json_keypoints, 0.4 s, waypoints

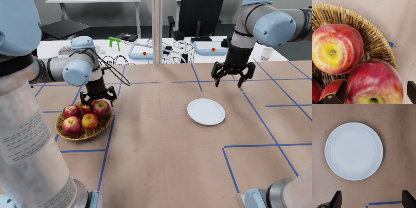R 462 -262 206, 0 0 -100, -8 -100 0, 88. L 491 281 75, 0 0 -100, 26 -97 0, 87. Camera -90 43 625, 74 -2 -68, -3 -100 -1
{"right": {"points": [461.8, -262.8, 325.8, 465.9, -208.6, 206.1, 457.5, -315.8, 205.6]}, "left": {"points": [491.3, 281.7, 194.5, 505.0, 229.6, 74.6, 477.1, 333.3, 74.4]}}

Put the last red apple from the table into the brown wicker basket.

{"right": {"points": [461.7, -262.6, 326.2, 465.0, -208.6, 206.2, 457.3, -316.5, 206.2]}, "left": {"points": [481.1, 282.2, 237.9, 495.1, 229.7, 118.0, 466.7, 334.1, 117.8]}}
